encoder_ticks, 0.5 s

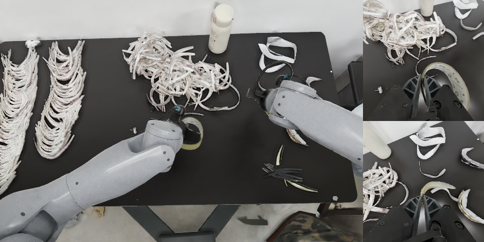R joints -13 -36 -14 -92 139 9 -51, 509 -256 92, 43 -7 -90, -38 -92 -11, 3. L joints 46 -58 -20 -104 -102 40 63, 439 11 95, 47 -18 -86, -36 -93 0, 6. Camera 165 22 925, 33 -2 -94, -6 -100 0
1901,1634,1884,1000,3627,2145,1467,3,2572,1386,1822,865,891,2508,2765,6

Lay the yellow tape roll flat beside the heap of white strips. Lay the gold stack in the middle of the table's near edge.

1897,1611,1878,889,3613,2083,1413,0,2548,1454,1809,880,873,2493,2721,0
